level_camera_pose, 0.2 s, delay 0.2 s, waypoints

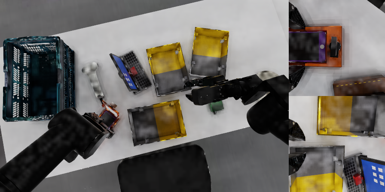R 169 760 110, -44 90 9, -21 -19 96, 23. L -182 846 -27, 0 100 0, -80 0 61, 73. Camera 853, -1 99 12, 100 1 0
R542690277456590509479481596023 L454711243500600500420500561073

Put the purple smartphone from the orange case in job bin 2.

R542690277457590509478480596023 L455710243499600500421499561032
